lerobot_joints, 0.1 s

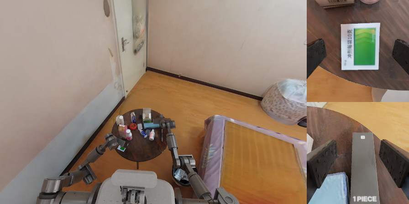R joints 154 -106 -82 -30 -21 47 10, 823 -126 640, 74 4 -67, 5 -100 0, 54. L joints -114 -88 138 -113 -10 110 -33, 518 220 628, 32 -12 -94, -34 -94 0, 83. Camera -114 -56 1858, 69 1 -72, 5 -100 3
{"right_j1.pos": 153.5, "right_j2.pos": -106.1, "right_j3.pos": -82.0, "right_j4.pos": -30.4, "right_j5.pos": -21.4, "right_j6.pos": 46.9, "right_j7.pos": 9.9, "right_grip.pos": 57, "left_j1.pos": -114.2, "left_j2.pos": -88.4, "left_j3.pos": 137.8, "left_j4.pos": -112.7, "left_j5.pos": -10.2, "left_j6.pos": 109.7, "left_j7.pos": -33.1, "left_grip.pos": 89}

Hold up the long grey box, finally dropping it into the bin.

{"right_j1.pos": 154.2, "right_j2.pos": -105.9, "right_j3.pos": -82.1, "right_j4.pos": -28.4, "right_j5.pos": -21.7, "right_j6.pos": 45.7, "right_j7.pos": 10.4, "right_grip.pos": 58, "left_j1.pos": -114.2, "left_j2.pos": -88.4, "left_j3.pos": 137.8, "left_j4.pos": -112.7, "left_j5.pos": -10.2, "left_j6.pos": 109.7, "left_j7.pos": -33.1, "left_grip.pos": 79}
